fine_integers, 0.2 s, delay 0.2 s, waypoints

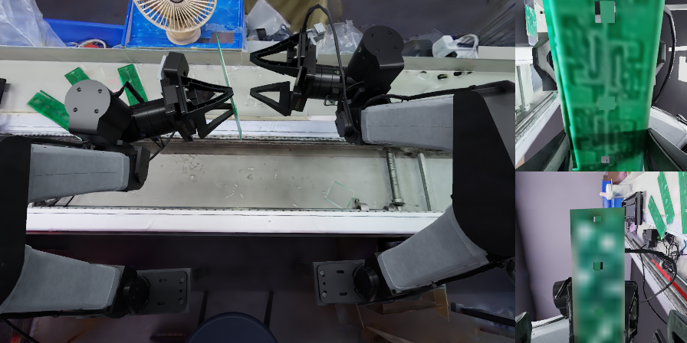R 353 -20 308, 14 99 0, 0 0 -100, 87. L 304 35 308, 21 -98 5, -2 5 100, 46. Camera 57 5 682, 31 -4 -95, -4 -100 3
35266,-1987,30838,-15641,1112,-1057,8724,30367,3542,30769,15141,1547,1796,4592

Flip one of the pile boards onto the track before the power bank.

35245,-1994,30904,-15619,1119,-1038,8828,30336,3644,30479,15146,1609,1788,4146
